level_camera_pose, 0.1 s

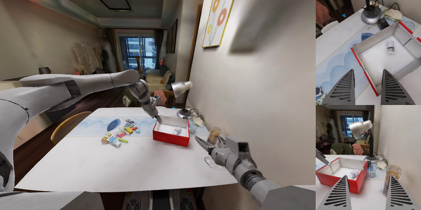R 284 409 339, 0 36 93, 100 -1 1, 119. L -4 459 551, 27 91 33, 70 5 -71, 84. Base. Camera 614, 0 50 87, 100 -1 0
R571602335500536593600499501119 L499615388527591533570505429084 B500500500

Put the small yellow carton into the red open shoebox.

L492615388526591532569505428085
